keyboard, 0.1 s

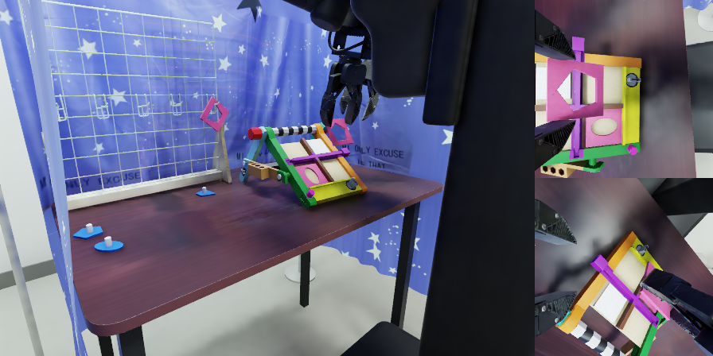R 261 66 956, -34 91 -26, -94 -30 17, 60. L 189 84 824, -10 98 16, -83 0 -56, 76. Camera 281, 0 27 96, 100 1 0

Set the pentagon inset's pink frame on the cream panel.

L> a2 f24 w4 x41
